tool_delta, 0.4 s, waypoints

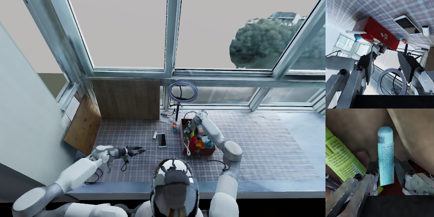R 255 1166 781, -20 93 29, -77 -34 54, 25. L -115 1008 493, 81 44 38, -56 39 73, 42. Camera 1199, 2 75 66, 100 -3 0

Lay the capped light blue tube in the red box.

R499502499500499500513 L500500500500500500499
